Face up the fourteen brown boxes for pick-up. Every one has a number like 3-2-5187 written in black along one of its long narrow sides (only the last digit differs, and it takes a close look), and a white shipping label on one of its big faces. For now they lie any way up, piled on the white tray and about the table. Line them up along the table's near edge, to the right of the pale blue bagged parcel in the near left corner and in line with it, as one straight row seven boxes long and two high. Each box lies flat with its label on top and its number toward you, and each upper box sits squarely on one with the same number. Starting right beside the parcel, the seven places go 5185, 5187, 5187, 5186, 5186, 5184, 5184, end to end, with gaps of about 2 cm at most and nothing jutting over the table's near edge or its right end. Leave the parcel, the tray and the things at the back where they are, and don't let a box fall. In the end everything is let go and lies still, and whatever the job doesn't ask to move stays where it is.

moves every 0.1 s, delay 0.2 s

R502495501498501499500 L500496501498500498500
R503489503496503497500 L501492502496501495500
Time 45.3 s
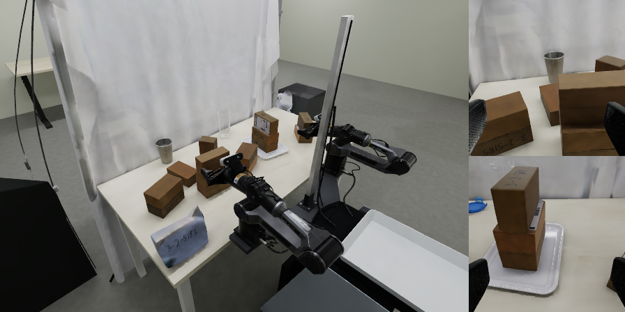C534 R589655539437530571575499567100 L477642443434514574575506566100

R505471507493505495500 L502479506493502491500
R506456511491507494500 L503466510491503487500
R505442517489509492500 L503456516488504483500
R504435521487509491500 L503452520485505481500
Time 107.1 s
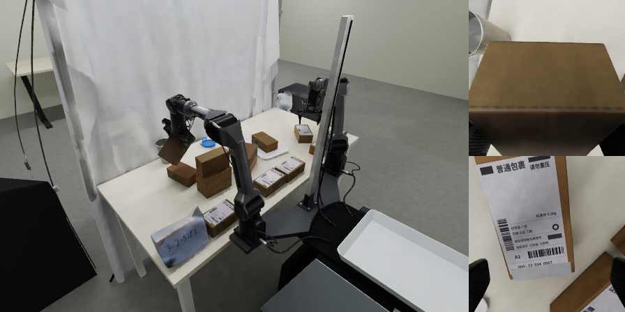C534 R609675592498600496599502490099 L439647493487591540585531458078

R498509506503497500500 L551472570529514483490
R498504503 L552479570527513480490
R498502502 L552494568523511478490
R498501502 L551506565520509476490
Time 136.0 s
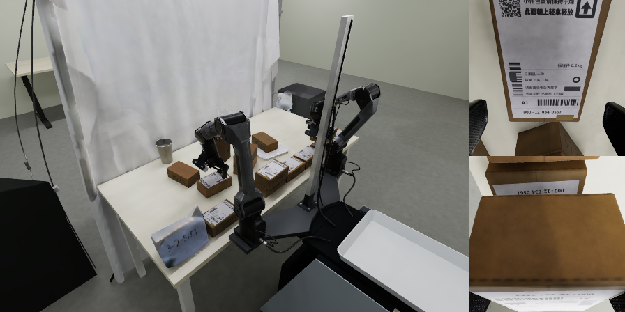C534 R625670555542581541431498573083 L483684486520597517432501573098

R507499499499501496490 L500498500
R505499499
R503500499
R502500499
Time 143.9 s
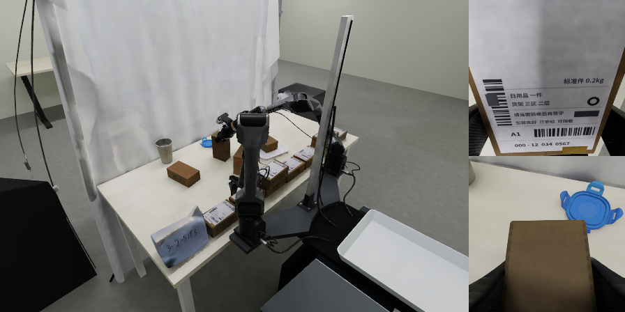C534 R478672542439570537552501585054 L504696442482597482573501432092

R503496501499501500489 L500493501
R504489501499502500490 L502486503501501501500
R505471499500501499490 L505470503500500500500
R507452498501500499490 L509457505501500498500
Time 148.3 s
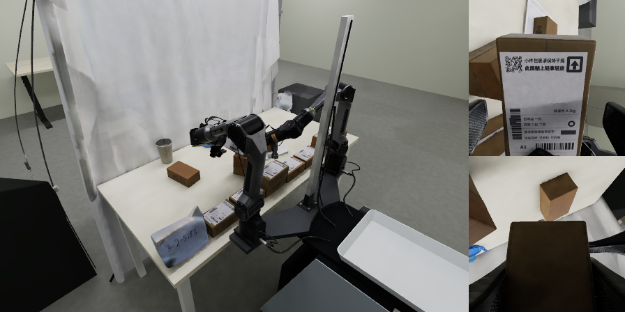C534 R510649489418553521450452428054 L501641493547549573534413536098

L507512517
L504510512
L501506507499499501470
L499505503499499501470
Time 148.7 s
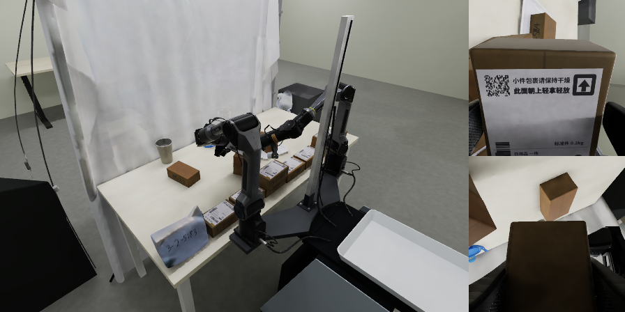C534 R510649489418553521450452428054 L505645499549548573534413535098

L499503502499499500483
L500503501500499500485
R500501499500499500536 L500503501500499500485
R500501499500499500536 L500503501499499501486
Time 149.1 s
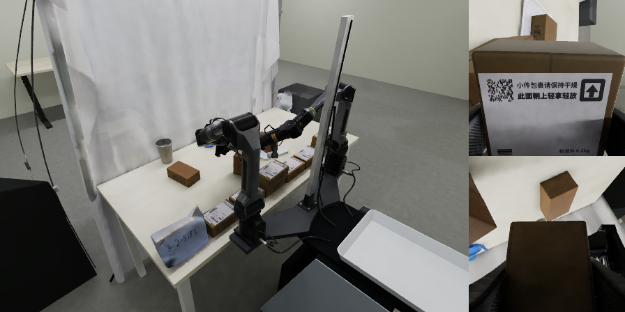C534 R510649490418553522450452428054 L505646500548548573534413535084

R500501499500499500524 L500503500
R500502499500499499505
R505498499499500500500
R510493500499501500500
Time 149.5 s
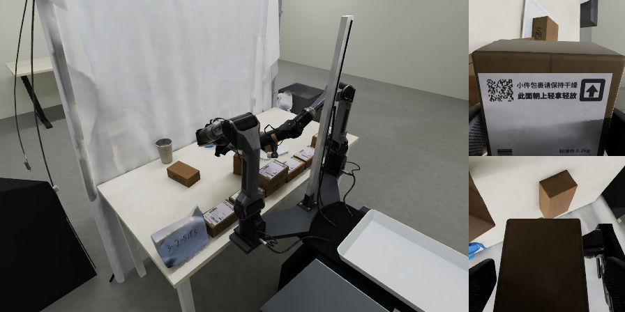C534 R510648490418552522451453427088 L504646501547549573535413536084

R524486497
R537484496
R553481499499504496500
R563479502498505494500
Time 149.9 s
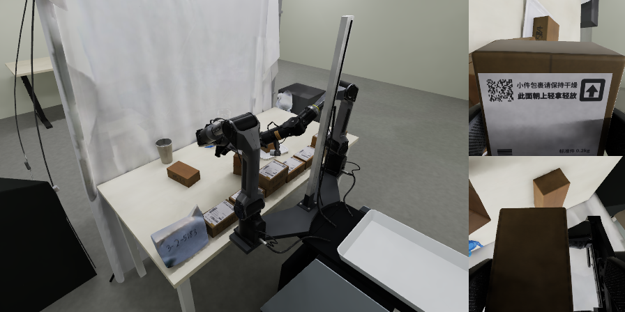C534 R513643488416551520453451427088 L504646501547549573534413536084

R565489524493513488512 L495501499
R563501545488521481512 L490503497500501501490
R555517553482527474506 L481512487500507507490
R549528550477529470500 L474521478499513513490
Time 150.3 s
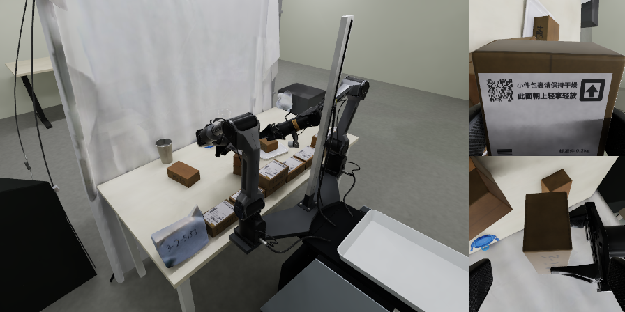C534 R532634490420556523445449434096 L504647501547549573534413537084

R533534535471529469500 L487523461499525525490
R521537522467529469500 L504523447498534533490
R497534511462527473500 L518521438497541536490
R480533506458525476500 L524520433495544536490
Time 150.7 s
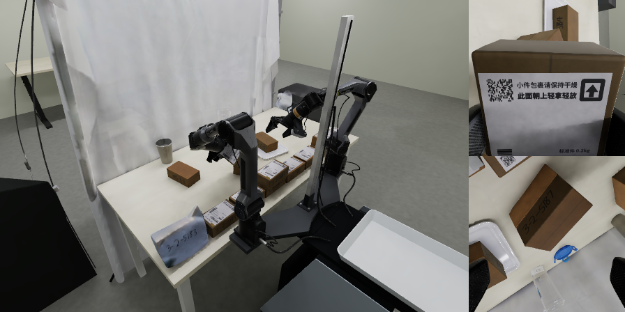C534 R548641506451583527414458471099 L499655491549560564554422532084

R459527508457522483500 L521521431493544535490
R446523512457521489500 L516521430493544535490
R438521518460518495500 L505519430492544534490
R435521524463516499500 L497518430491544534490
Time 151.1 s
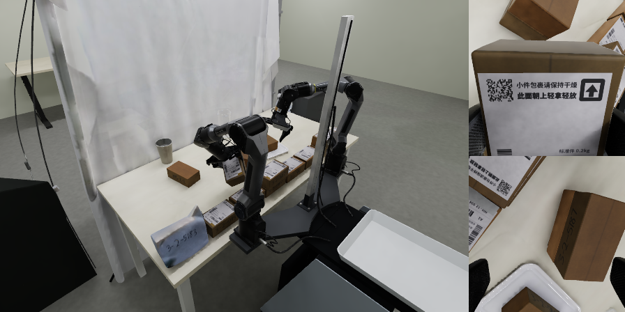C534 R541651510477597497404477514099 L504663467544582537588453500084

R445523520470510501500 L486516432490544535490
R456524513476506500500 L479515434490544535490
R475521501484502498500 L474518446491537530490
R488517492490499497500 L472521457492530524490
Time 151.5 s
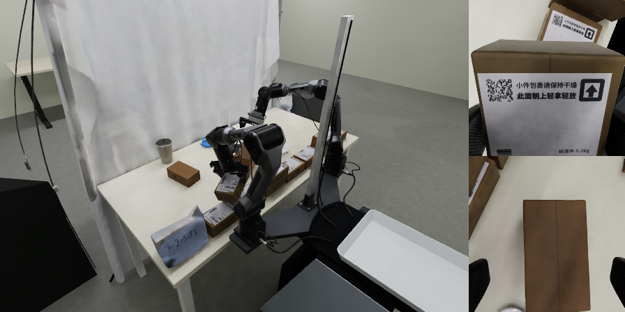C534 R520658518474590466408487538099 L500669442521597512589486457084

R497512492495499497500 L480520476495517514490
R500509495498499498500 L489516490498508506490
R501506496 L494509498
R501506496 L496505500
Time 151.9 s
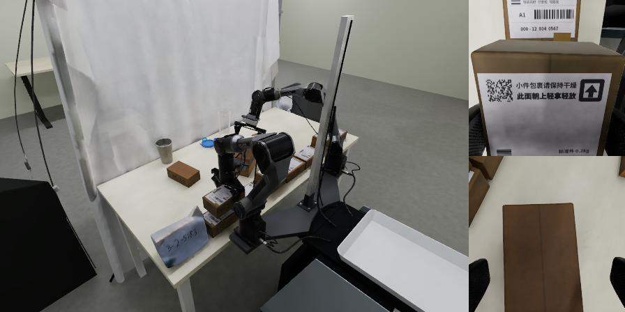C534 R516663518474588459409492540099 L492675428500600500573500432084

R501506497 L496503500
R501506497 L497502500
R501506497 L497502500
R501506497 L497502500
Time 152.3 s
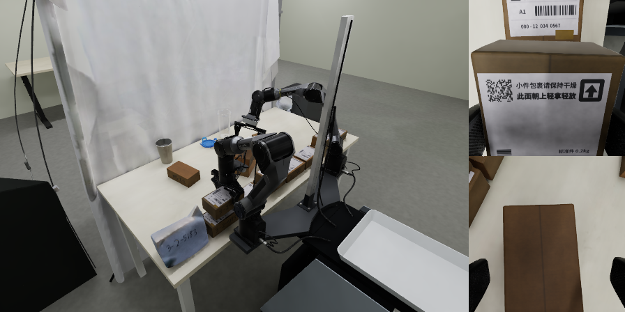C534 R516663518475588459409492540099 L491676428499600500573501431084

R501506497 L498501500
R501505497
R500503497
R500501498
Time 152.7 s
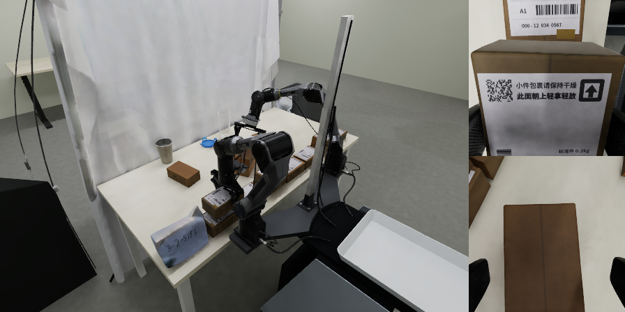C534 R516664518475588459408493539099 L491677428499600500573501431084

hold
hold
hold
hold
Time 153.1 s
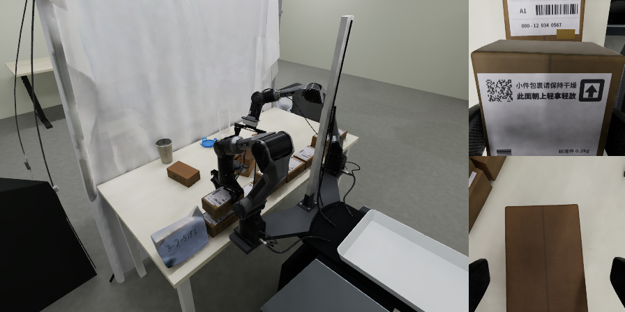C534 R516664517476587458408494539099 L491677428499600500573500431084

R498507497 L496505498
R496514493499500499500 L494511496
R493526486498498497500 L491517494
R491534482497497496500 L490521492
R492535481497497496500 L491517494
R492531484498497497500 L494512496
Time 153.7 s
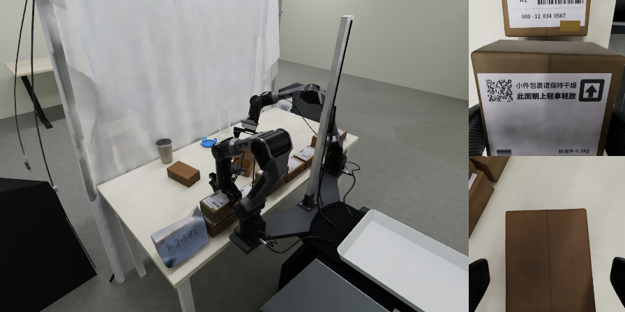C534 R516670514479587456408497538099 L489680427499600500573500432084

R493521489 L497506498500500500516
R495513493 L499503499500500500516
R496505497500500500471 L501502499500500499511
R497501500500500500471 L501502499
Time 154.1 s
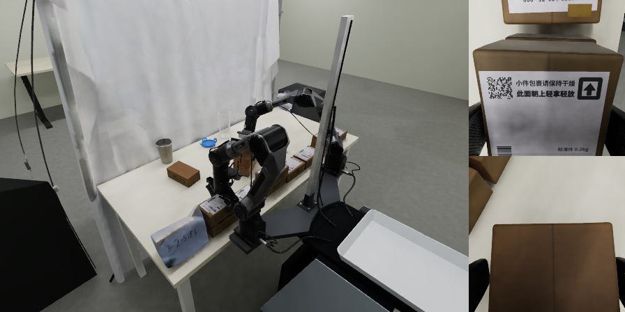C534 R514680508484587453406502535099 L486684426498600500573501431092

R498500501500500500484 L502495498
R498500501500500500492 L502488499
R500492501500500500492 L501480500500499500500
R501485501500500500492 L501473501
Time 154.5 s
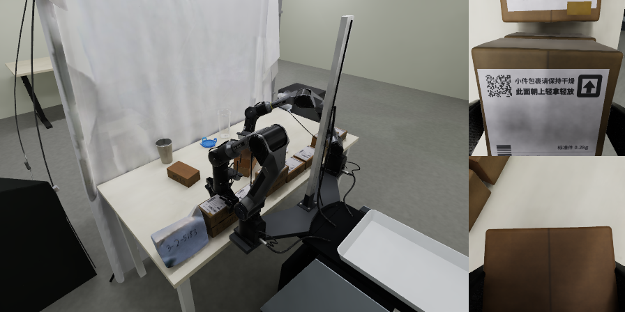C534 R513681508484587453406502535078 L486684425499600500572501431098

R501471509503504499490 L499470502502500502500
R499457519506508500490 L497470503502500503500
R501455543506525496490 L492472506505499506500
R504460561505540493490 L487473509507498509500
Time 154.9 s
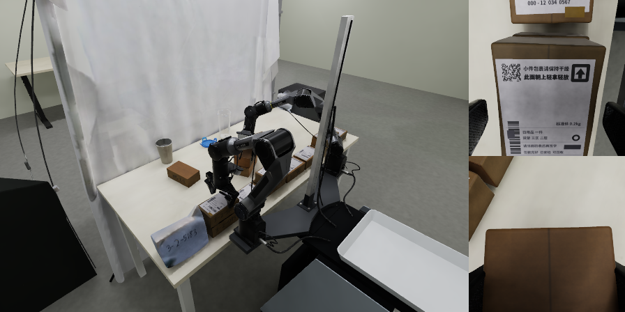C534 R514678508485587453407503536078 L486676426498600501572503431098

R507468562495552489490 L478469515513497518500
R508473554487556489490 L470465520518496525500
R506473538479555491490 L462463523527493533500
R503471526474553494490 L457462526533491538500
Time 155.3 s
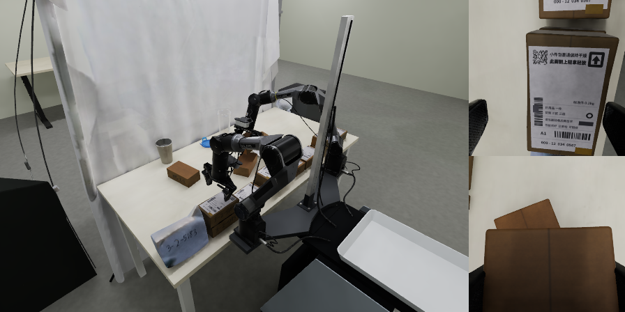C534 R514668523476590463431511572078 L480668429485598510572518433098

R498468514468550496490 L463460530539492537500
R494466508464548497490 L468456535543495534500
R488461503461545499490 L480450544546501526500
R485458500458543500490 L491445552547507520500
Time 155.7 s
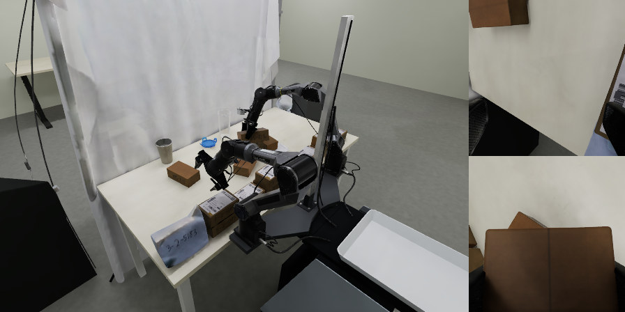C534 R514661529461581456484541590078 L465656439446575538559566454098

R481453497455540500490 L508443559543517511500
R479450495453538500490 L514445556536518507500
R485461497468525501490 L519460545525519501500
R484458495466522501490 L531467547518527496500
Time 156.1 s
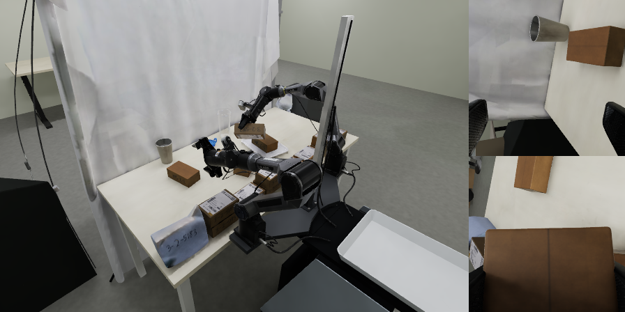C534 R507649528440560447525577558078 L461638458438535570539591489098

R482453492461522502490 L543466555517535492500
R480450488456522501490 L556466560514542490500
R480449485456519501490 L562467558511545489500
R486458487467512501490 L565473555506545488500
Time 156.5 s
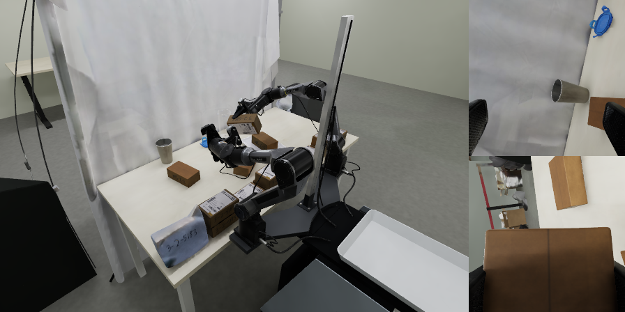C534 R500637526426538445538592513078 L472628477465520591539592495098

R491467489477507501490 L567479554502545489500
R497477494488504501490 L552485550502532493500
R500484497494502502490 L536490547503519496500
R501489499499500502490 L520495533502509498500
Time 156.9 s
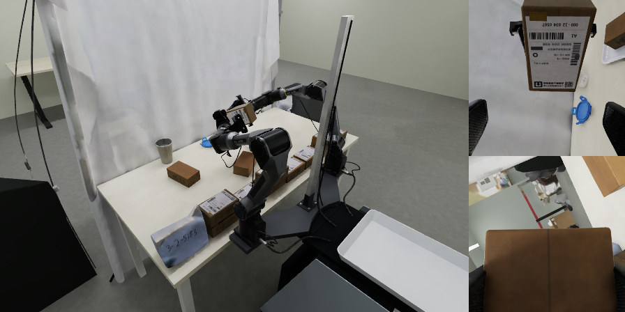C534 R494627523418520447538589475078 L494622498514517597544587478098

R501492500 L512496521502504499500
R501491499 L505496511
R502491499 L501495506
R502491500 L499493504
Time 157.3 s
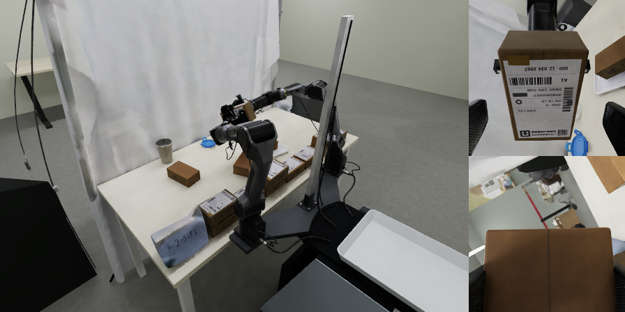C534 R494626523417519447538588472078 L503623508528517595542586472098

R501491499 L499493503
R501491499 L499493503
R502491500 L499493502
R501492500 L500494502
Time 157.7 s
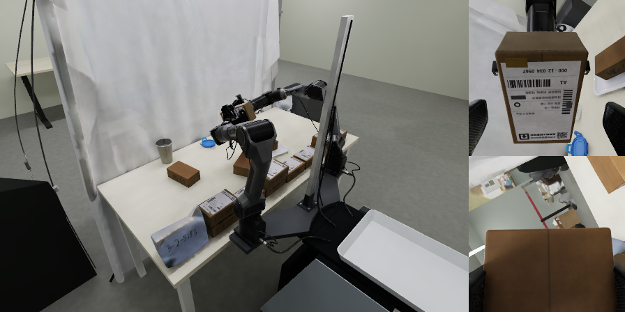C534 R494626523417519447538588472078 L503623509528516594542586472098

R501492499 L500497501
R501493499 L500498500
R501494499
R501496499
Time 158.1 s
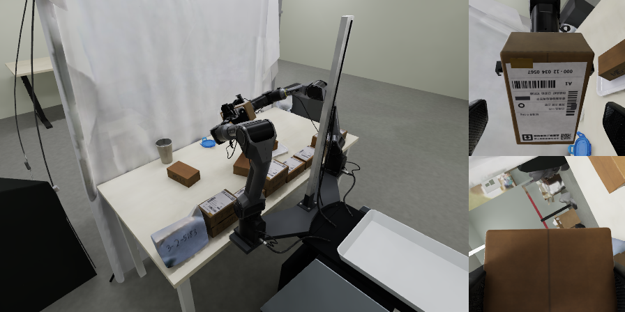C534 R494626523417519447538588472078 L503621510528515595543586474098

R500498499
hold
hold
hold
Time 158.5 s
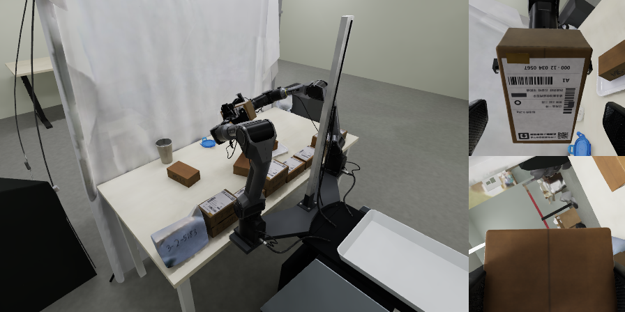C534 R494624523417518447537589473078 L503621510528515595543586474098

L503499505500499500500
L505499511
L508500521
L510504530
L509506531
L508507529
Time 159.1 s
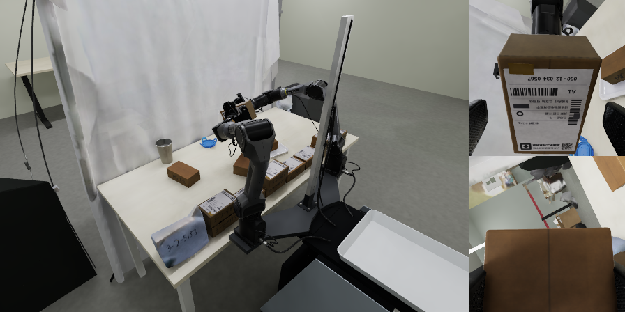C534 R494624523417518447537589473078 L505620514527515595544586474098

L505506521
L503505515
L501504508499499501470
L501503504499499501470
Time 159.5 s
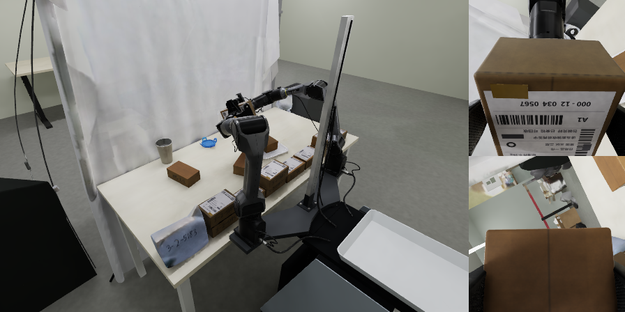C534 R494624523417518447537589473078 L508622523527515595544586474098

L501503501499500501483
L500502501500500501485
R500501500500500500523 L500502501500500500485
R500501500500500500523 L500502501500500501485
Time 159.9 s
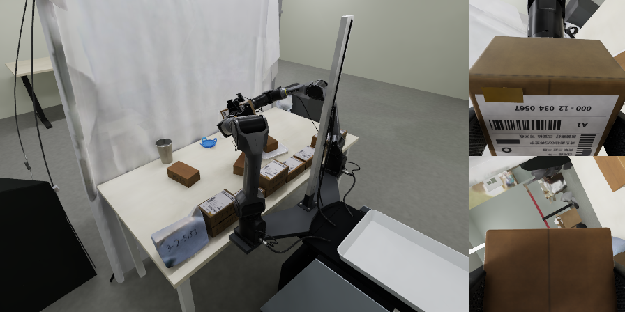C534 R494624523417518447537589472078 L508622524526516595544586474084

R500501500500500500514
R501502500
R506501502501499499500 L502498499
R511500504 L501498499
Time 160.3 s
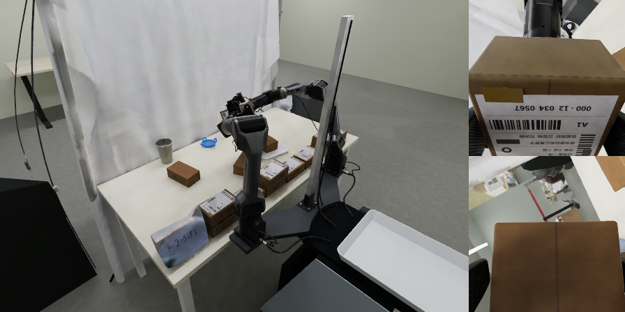C534 R494624523417517447536589472099 L507624524526517595543586473084

R524498512502500499500 L501498499
R536499521503502497500 L501499499
R549507534510512495500
R556514542516521493500
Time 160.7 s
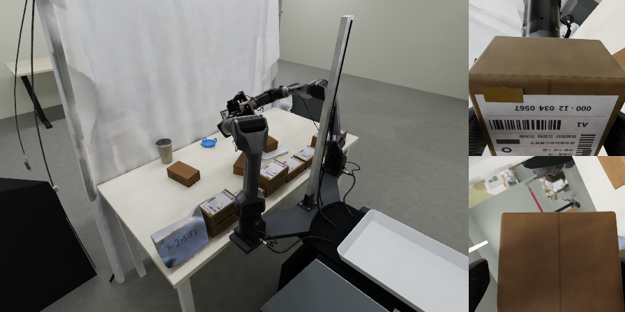C534 R498621525417517447535589473099 L508623524526516595543586474084

R547537535527525490500 L498499494
R534556527535526487500 L494499489500501499490
R528570520541521482500 L481499477498496493490
R528575517542517478500 L468498467496490488490
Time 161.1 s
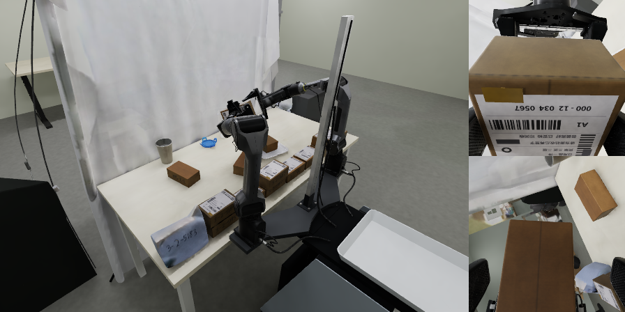C534 R514626536409530471536592483099 L508623524526516595543586474084

R535571518543512476500 L454499460494477475490
R540566518544509474500 L445500457493467465490
R549559518544506471500 L445505458493461458490
R555554519543504467500 L445509459495459455490
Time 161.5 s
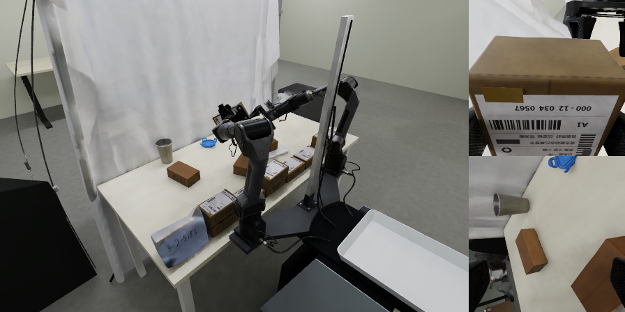C534 R523650539417555506555581518099 L497623513515516598561576478084

R563546521542500464500 L451514460497460453490
R567540522542497461500 L456517459499461452490
R557534524536496464500 L464522459501462452490
R546531526529497470500 L469525458502462452490
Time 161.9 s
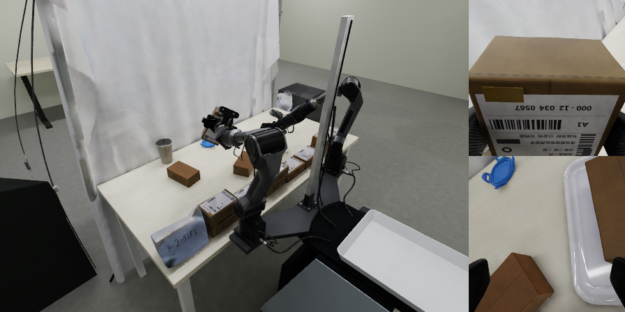C534 R540669544439570537578542547099 L480626499480523595592537510084

R525523522518498481500 L478530459502463452490
R510517517509499490500 L486533460502464450490
R503510511504500496500 L496536461502465450490
R503507507502501498500 L502538462502465451490
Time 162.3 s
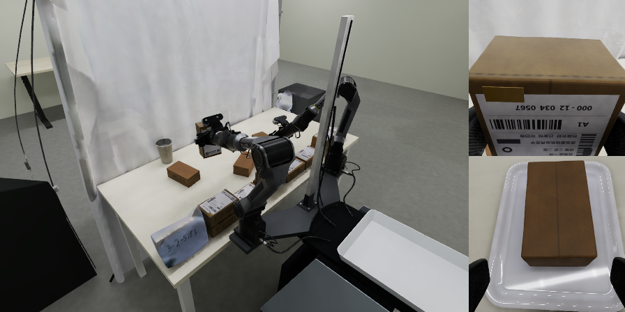C534 R554678551458572555582504557099 L471634485457539582585486551084

R503504505 L511539464501464451490
R503504505 L517537465500464451490
R504504505502501498500 L526535467497464451490
R504503505502501498500 L534532469496465452490
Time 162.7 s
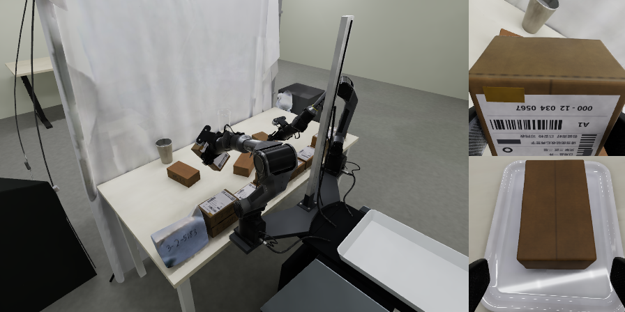C534 R553680552458572556582503557099 L473646473455562564538448577084

R503502504 L544528472493466452490
R502502502 L550526473489466452490
R502502501 L558520475484467452490
L564515476481469452490
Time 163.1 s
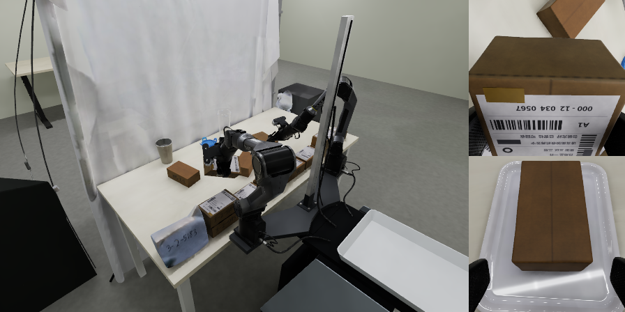C534 R554680553460572557582501557099 L486657463474585545475449582084

L560512478480475459490
L554510480479480465490
R501499498 L533511486486489480490
R501498498500500501500 L514512492492496491490
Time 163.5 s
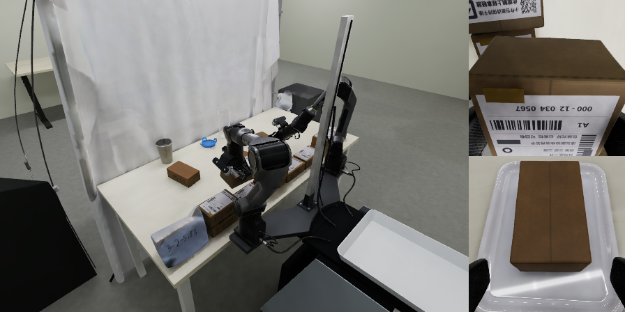C534 R554680553460571557582501557099 L507662456509596526431487572084

R500498498 L503510495496500498490
R500497498 L501508495497501499490
R499496499 L501505495497501499490
R499497499 L501504495497501499490
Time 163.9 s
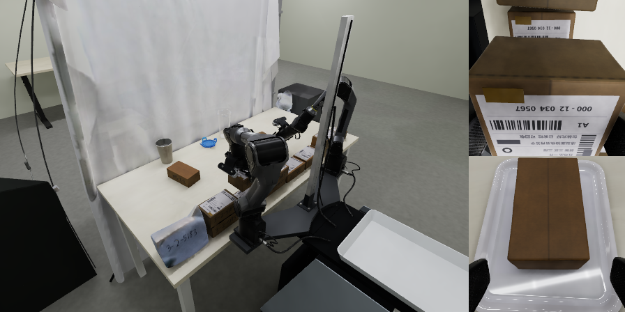C534 R555681553460572557583501556099 L512664454519596521426500567084

R498496499 L501504495497501500490
R498497499 L501505495497501500490
R499497500 L500504495497500500490
R499498500 L500503496
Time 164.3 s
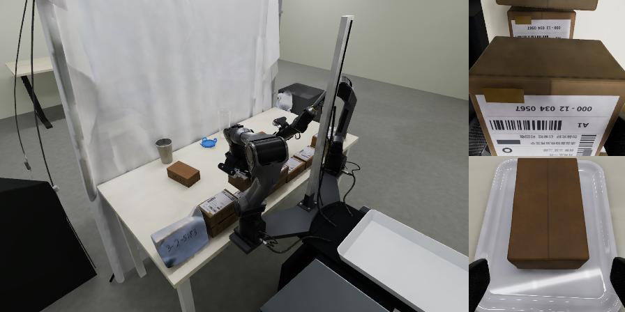C534 R555681553460572557583501556099 L513664454519596520426500567084

L500501497
L500501498
hold
hold
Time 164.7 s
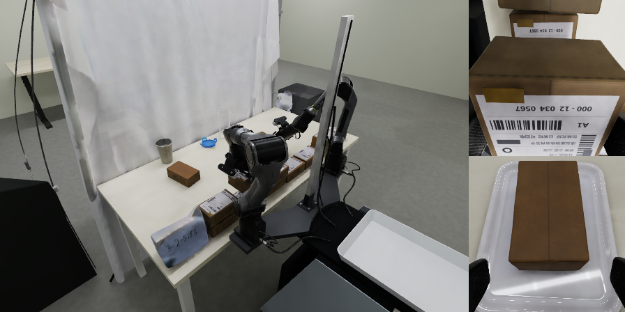C534 R555680553460571557583501556099 L512665453519596519426501568084

hold
hold
R497505505 L500505500
R495509510 L500510501
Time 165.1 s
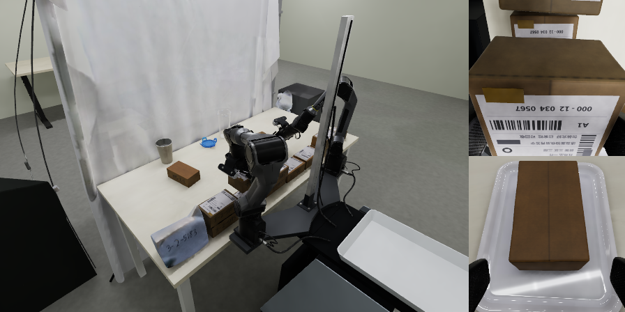C534 R555680553460571557583501556099 L512665453519596519426501568084

R488519518 L500519501
R483527526500500500500 L500526503501500499490
R481529527 L500530504
R483526525 L500531504
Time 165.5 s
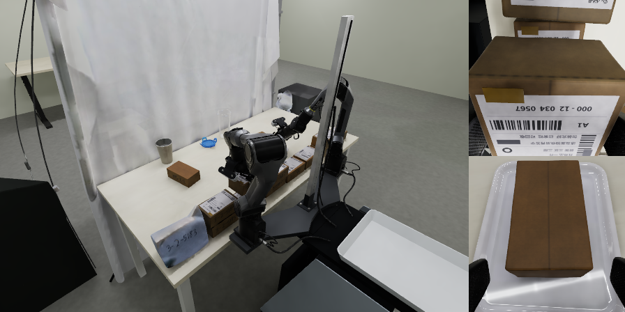C534 R553684556460571557583502556099 L513669452519597516426503567084

R487519519 L499527504
R492514514 L498524504
R496508508501500500470 L498517504502498500490
R498505505501501500470 L498511504
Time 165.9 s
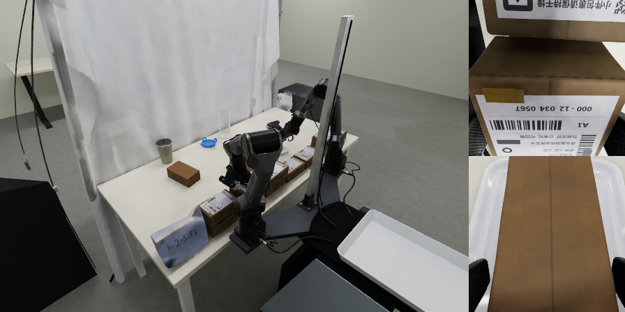C534 R548691563459571557583502556099 L513680451520597516427504568084

R499503504500501500484 L498505504502498500516
R499503503500500500492 L499502503502499500516
R500497502500501500492 L499501502501499500511
R501491501499501500492
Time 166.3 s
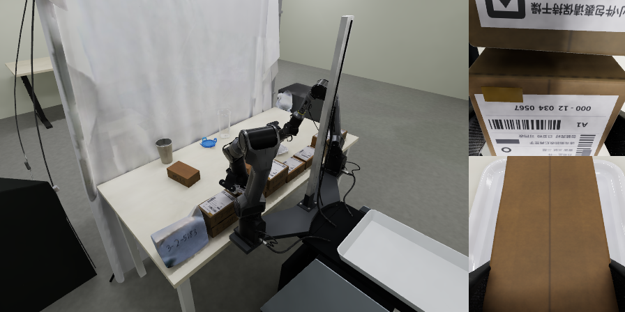C534 R547692564459571557582502557078 L513683452520596517426504568092

R500476499499500500490 L497494500
R498461497499499501490 L495488499501500501500
R483449481499488504490 L493479497
R470444464498478506490 L493472496501500502500
